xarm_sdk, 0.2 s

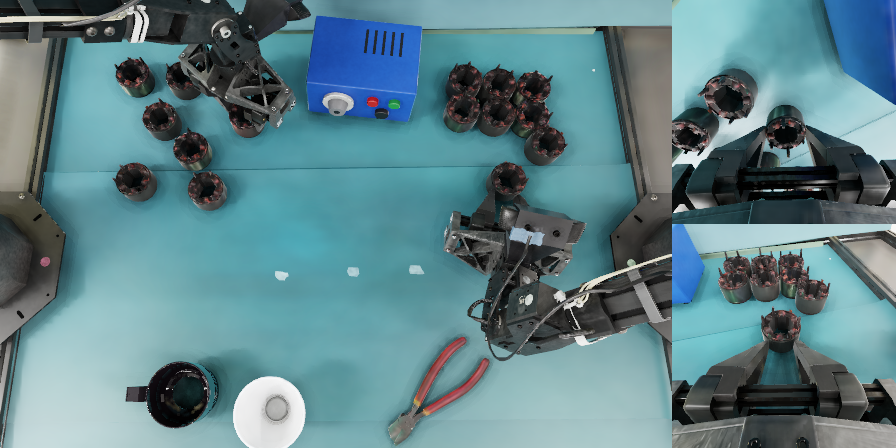R 94 -230 21, 89 -20 -40, -22 -98 0, 30. L 224 130 29, 0 0 -100, -54 -84 0, 46. Camera -129 3 677, 28 0 -96, 0 -100 0
right.set_servo_cartesian([93.9, -229.7, 21.1, -179.6, -66.1, -12.8])
right.set_gripper_position(393)
left.set_servo_cartesian([223.6, 130.1, 29.3, 179.8, 0.0, -32.7])
left.set_gripper_position(608)

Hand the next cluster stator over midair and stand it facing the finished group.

right.set_servo_cartesian([135.6, -244.4, 19.8, -181.1, -67.0, -12.5])
right.set_gripper_position(372)
left.set_servo_cartesian([224.9, 128.1, 53.1, 179.6, -0.5, -32.7])
left.set_gripper_position(261)
